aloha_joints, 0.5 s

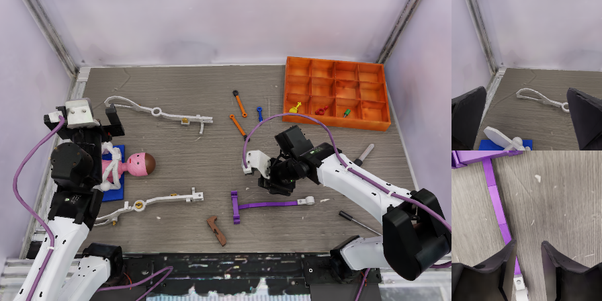R joints 30 78 48 -37 -22 -49, 219 -129 78, 12 51 -85, 99 -13 6, 29. L joints -9 42 35 15 -17 7, 316 312 329, 98 15 14, 16 -98 -8, 89. Camera -162 -9 962, 49 1 -87, -1 -100 -2
[-0.152, 0.731, 0.613, 0.264, -0.297, 0.124, 1.00, 0.529, 1.358, 0.834, -0.651, -0.385, -0.847, 0.32]

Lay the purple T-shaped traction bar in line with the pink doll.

[-0.152, 0.731, 0.613, 0.264, -0.297, 0.124, 1.00, 0.569, 1.382, 0.806, -0.701, -0.437, -0.966, 0.32]
